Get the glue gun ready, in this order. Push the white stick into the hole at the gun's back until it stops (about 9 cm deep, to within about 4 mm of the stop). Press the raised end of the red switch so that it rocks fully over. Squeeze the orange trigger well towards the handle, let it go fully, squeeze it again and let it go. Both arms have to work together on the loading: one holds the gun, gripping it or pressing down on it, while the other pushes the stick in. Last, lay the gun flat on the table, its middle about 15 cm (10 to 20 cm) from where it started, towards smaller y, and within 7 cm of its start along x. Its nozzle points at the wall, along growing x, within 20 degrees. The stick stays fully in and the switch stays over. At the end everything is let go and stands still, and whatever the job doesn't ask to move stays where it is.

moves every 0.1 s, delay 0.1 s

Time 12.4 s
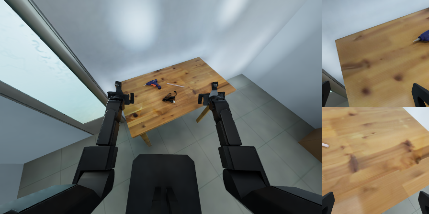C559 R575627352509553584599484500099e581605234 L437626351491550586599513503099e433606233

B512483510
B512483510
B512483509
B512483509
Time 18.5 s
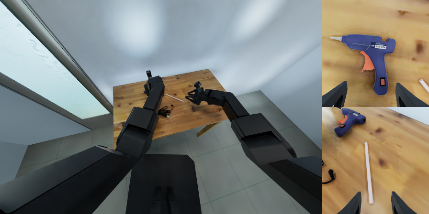C559 R542634354430554546554498584035e599588263 L487631362487590542593497536059e466595271

R500508500498495499500 L501506501496498501500
R502506504499496499500 L506506502496498500500
R501504504499496499500 L507502503497498500500e497490516
R500505501498496498500 L511501503497499499500e497489516
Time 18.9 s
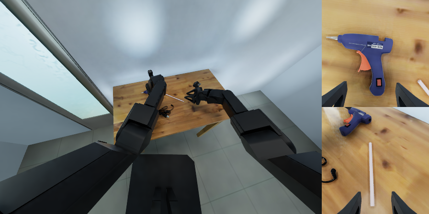C559 R540635354426554540547499588035e599586267 L487634362486592536591498541059e466593275

R500505502499497499500 L508500504498501502500
R499504502499496500500 L503503503497498500500
R500505501499497499500 L504504501497499500500
R502504503 L503502500e496495508
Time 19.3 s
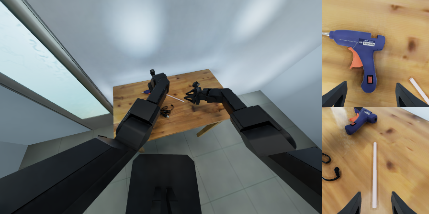C559 R540635354424554536543500590035e598584270 L489633363484593534591501540059e466590279

R502503501 L503501500e496497506
R502503501 L500499502
R502502501 L495500502
R502502501 L495500502
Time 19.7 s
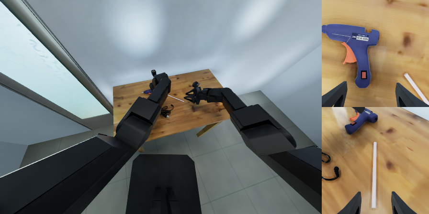C559 R540636354424554536543500590035e598584271 L492633363487593533591499540059e466589280

R502502501 L496501501
R501501501 L498501501
hold
hold
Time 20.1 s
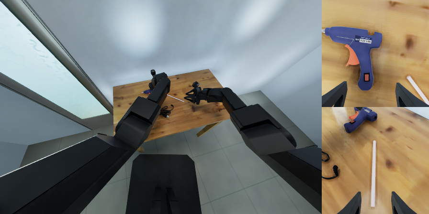C559 R540636354424554536543500590035e598584271 L491634363486593533591500541059e466589281

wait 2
R500507501e500508500 L500507500e500508500
R500508501e500509500 L500508500e500509500
R500509501e500509500 L500509500e500509500
R501510500e500509499 L500509500e500509500
R500508499e500508499 L500507499e500508500
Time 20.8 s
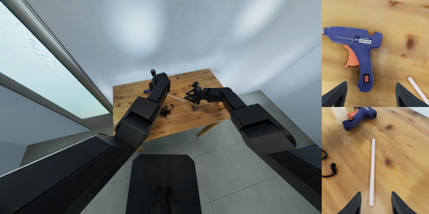C559 R541637354425556536542499591035e598583271 L490634363485593534591500541059e466589281

R497503500e500508499 L501505499e500507500
R496503500e500508499 L501505500e500508500
R497504500e500507499 L501504500e500507500
R495503500e500507500 L501505499e500508500
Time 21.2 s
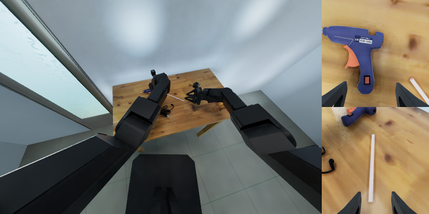C559 R542637354425556536543499590035e598583271 L490634363485593533591500541059e466589281

R496503500e500508499 L501505500e500508500
R496504500e500508499 L501505500e500508499
R495503500e500508499 L501505499e500508500
R496503500e500508499 L501505500e500508499
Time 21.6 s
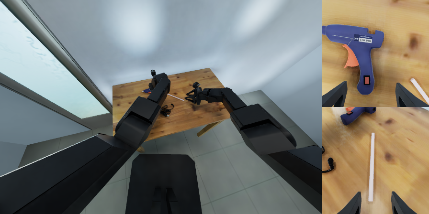C559 R541637354425555536543500590035e598583271 L490634363485593533591500541059e466589281

R497504500e500507499 L501505500e500508499
R495503500e500508499 L502505499e500508500
R496503500e500508499 L501505500e500508500
R497504500e500507499 L501505499e500508499
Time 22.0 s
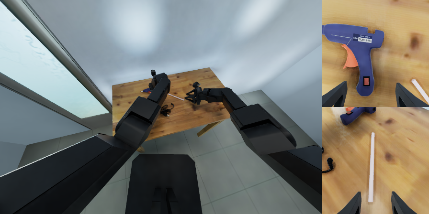C559 R542637354425556536543499590035e598583271 L490634363485593533591500540059e466589281

R495503500e500507499 L501505499e500508500
R495503500e500508499 L501505500e500508500
R497503499e500506499 L501504500e500506500
R495502499e500505499 L501503499e500506500
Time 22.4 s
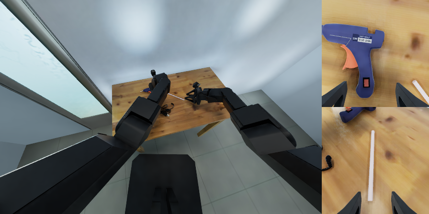C559 R542637354425556536543499590035e598584271 L490634363485593534591500540059e466589281

R495501499e500505499 L501502499e500505500
R496501499e500505499 Le500505499
R497500500e500504499 Le500504499
R498500499
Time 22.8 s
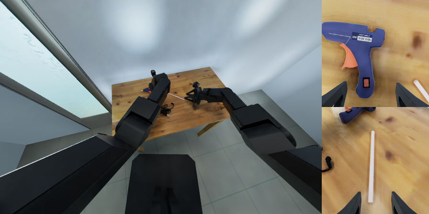C559 R541637354425555536543500590035e598583271 L490634363485593533591500540059e466589281

R497500499
R498500499
hold
hold
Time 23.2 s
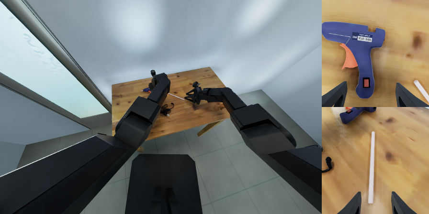C559 R541636354425555536543499590035e598583271 L490634363485593533591500541059e466589281

hold
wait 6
R490505503 L499509499500501500500
R483507505500501500500 L498515498
R483510502 L498517495498501500500
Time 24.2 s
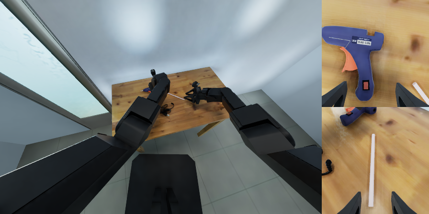C559 R537636355424554537543499590035e597584272 L490634365485592536592499540059e465589280

R489510502 L499520492497501500500
R496512503498501498500 L499520492497501500500e491501502
R494511503 L499520492497501500500e490500503
R492507503 L492515497499502504500
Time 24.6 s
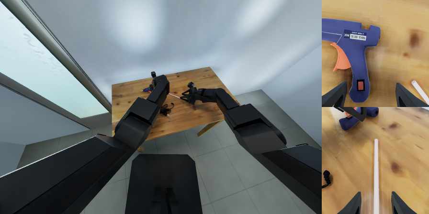C559 R532639356424554537544500590035e593585273 L491638363488593535592497538059e465589280

R494507503 L494513496
R498507502 L497512496
R501509501 L497513497
R503511501 L497515498e494496506
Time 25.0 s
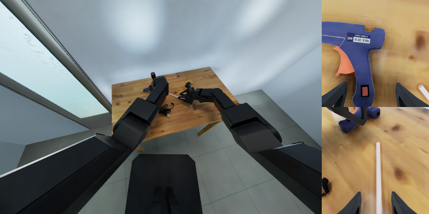C559 R530639356424553537543500590035e591585274 L490640364487592536593498538059e463589281

R503512501 L497515498e494495508
R503509501 L492508501499502504500
R502506501 L494504501
R503504501 L496504500
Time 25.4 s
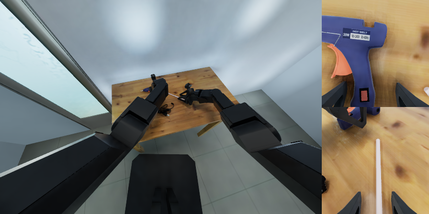C559 R530641356424554537544501590035e591585275 L490642363488593535593498538059e462588282

R502504501 L497504500
R502504501 L497504500
R502504501 L497504499
R502504501 L497504499
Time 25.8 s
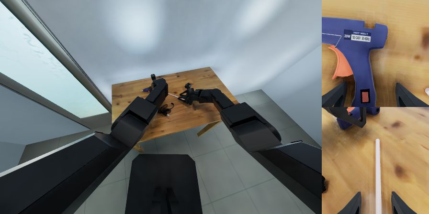C559 R530642357424554536544500590035e591585275 L490642363487593535593499537059e462588282

R501503500 L498504499
R501502500 L499503500
hold
hold
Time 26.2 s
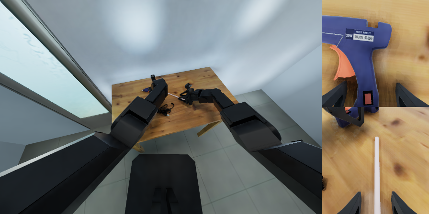C559 R531642357425555536544501590035e591585276 L489643363487593534593500537059e462588282

hold
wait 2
R500507500 L501501500500500500460
R501513501 L500501500500500500460
R500511500499501500464 L501501499500500500460
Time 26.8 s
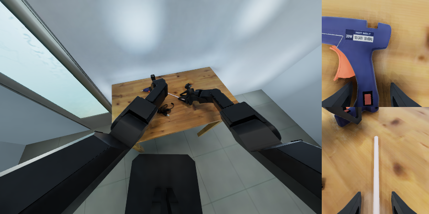C559 R531644357424554537543500590035e590584276 L489643363487593534593500537028e462588282

R500506499499501500464 L501500500500500500473
R500505497499501500479 L501500500500500500473
R500505496499500500495 L501500500500500500473
R500504497499500500495
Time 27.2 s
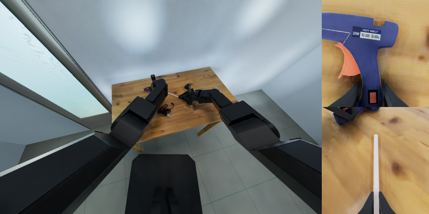C559 R531644358425554537544499590006e590584277 L489643363487593534593500537027e461588283

R500504497499500500495
R501495496 L502483500500503500490
R502485497 L504467499500507500490
R507482496501501501495 L505468503504514500490
R511486493502502502495 L507479503505519499490e473500501
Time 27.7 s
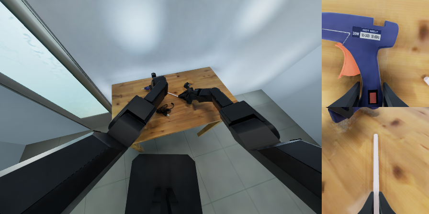C559 R529640358425555536544500590006e591585275 L491635363490594533596501527027e457587283

R520494490502504502495 L507491497502519499490e474500500
R522499490502504502495 L505495496501520501490
R521500490502504501495 L508496497502519500490
R520499491502504501495 L510498495501520499490
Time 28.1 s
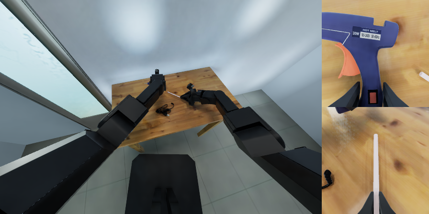C559 R534640353426554540547500588006e594588269 L493633362500593536600501499027e448587284

R520498491502504502495 L509499494500520499490
R520500490502504502495 L507500495501519500490
R521500490502504501495 L507500496501519500490
R520500490501504501495 L508499496501519499490
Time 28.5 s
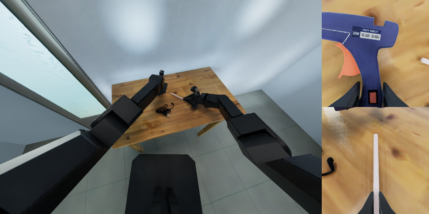C559 R539641350427552544551500586006e597589263 L497634360511594533595500470027e443585284

R515498494 L507498499502519499490
R510496498 L507498501502519500490
R504496502 L504507501501513500490
R502497504 L501515501501507500490
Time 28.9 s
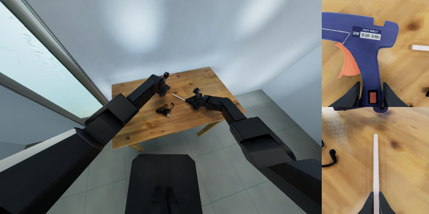C559 R541641348427552545553501585006e598590260 L502634359521592532584499446027e439584285

R501498504 L496521498499503501490
R500499504 L496519498498502501490
R501501503 L498515498499502501490
R501502502 L500511499
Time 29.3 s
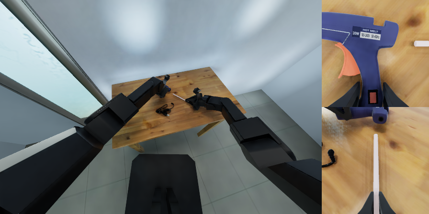C559 R542642349428552546554501584006e598590260 L501640359521593530582500443027e439583286

R498501504 L500507500
R495501506 L500506500
R492499508 L500505500
R492499508 L501505499
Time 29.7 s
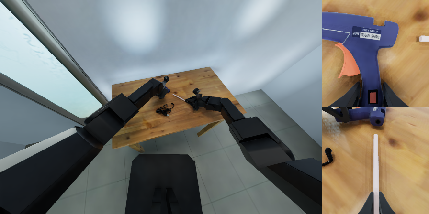C559 R541643350428552546554501584006e598590261 L500642359521593530582500443027e440583286

R496499506 L502504499
R499499503 L502503499
R500499502 L502502499
R500498502 L503501499
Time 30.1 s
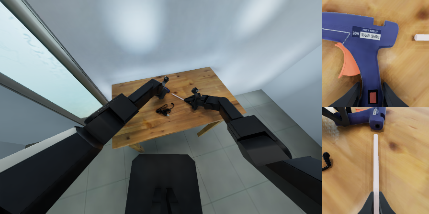C559 R540643351428552546554501584006e597590262 L500643359521593530582500443027e440583286

R500498503 L503501499
R500498503 L503501499
R500498502 L503501499
L502501499
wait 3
R497500503
R494500505
R492499506
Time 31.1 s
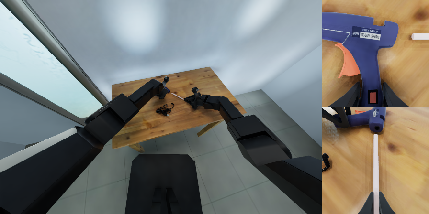C559 R539642352428551546554500584006e596590263 L500643359521593530582500443027e440583286

R491501505
R494503502
R495504502
R494503503
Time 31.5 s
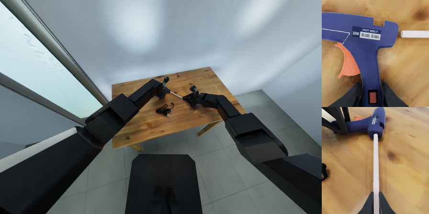C559 R537641353428551546554500584006e594590265 L500643359521593530582500443027e440583286

R494502504
R496502502
R497502501
R497502500
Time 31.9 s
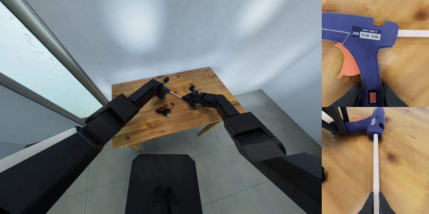C559 R536642354428551546554500584006e594590266 L500643359521593530582500443027e440583286

R497502500
R497502500
R497502500
R497501500
R497501500
R497500501
R498500500
hold
R498499500
hold
R499501501
R500501502
R501503503
R502503504
R502503503
